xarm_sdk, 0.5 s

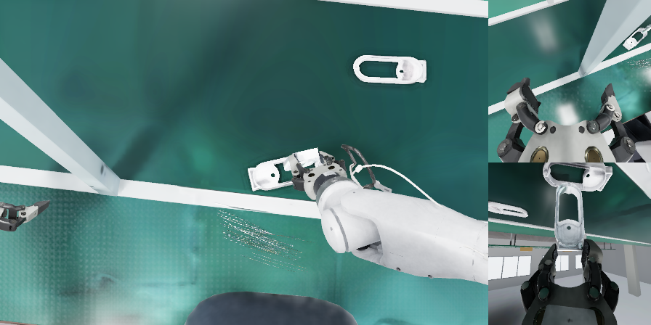R 466 -72 196, 56 29 -78, -47 88 -1, 48. L 346 455 251, 74 -29 -61, -36 -93 1, 121. Camera 182 20 1312, 23 3 -97, 12 -99 0
right.set_servo_cartesian([466.1, -72.2, 196.4, -179.2, 39.1, -151.6])
right.set_gripper_position(337)
left.set_servo_cartesian([346.2, 455.1, 251.1, 178.9, -52.5, -20.4])
left.set_gripper_position(850)

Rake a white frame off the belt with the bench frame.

right.set_servo_cartesian([519.2, -121.2, 201.8, -178.2, 41.0, -155.4])
right.set_gripper_position(33)
